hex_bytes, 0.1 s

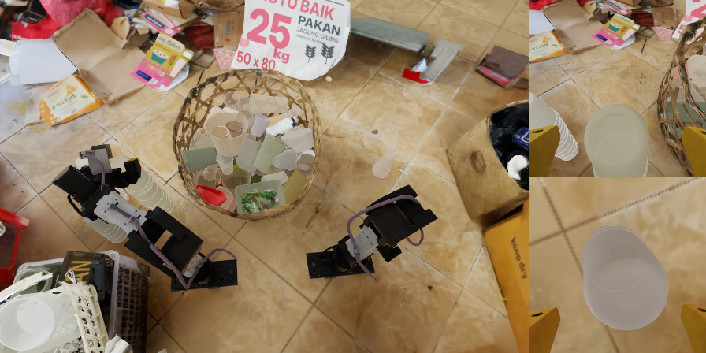R 403 1047 284, 23 96 14, 53 0 -85, 93. L -463 756 445, -11 45 89, 99 -2 13, 93. Camera 1166, -1 88 47, 100 1 0

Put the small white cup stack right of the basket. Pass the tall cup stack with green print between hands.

8527D37B78098077E000080080080080080080000B
